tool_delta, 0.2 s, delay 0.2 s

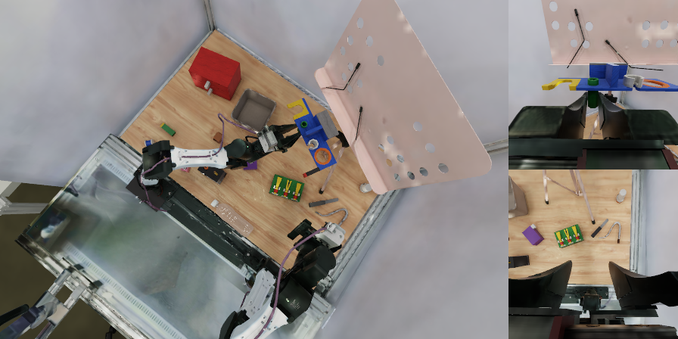R 195 799 -82, 44 67 60, 81 1 -59, 76. L 156 716 243, 81 -47 36, 41 1 -91, 19. Camera 1087, 1 99 15, 100 -1 0

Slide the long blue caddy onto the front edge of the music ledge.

R499500501499500500499 L497502503499500499481
